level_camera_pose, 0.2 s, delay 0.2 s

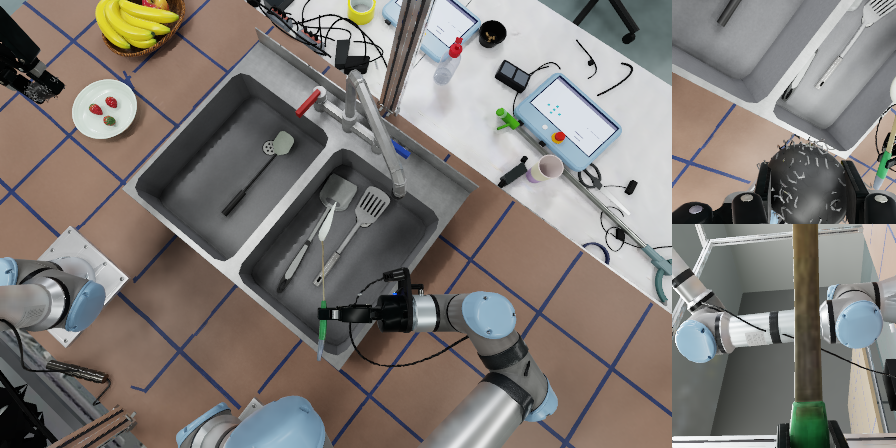R -27 683 -59, -99 -11 1, -11 99 -4, 22. L -416 424 271, 42 85 -31, 90 -42 7, 40. Camera 976, -1 98 18, 100 1 0
R493671235401489501489599496022 L396606318542585469590458507040

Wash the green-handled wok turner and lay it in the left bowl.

R490671237405532503531595494000 L396606318542585469590458507000
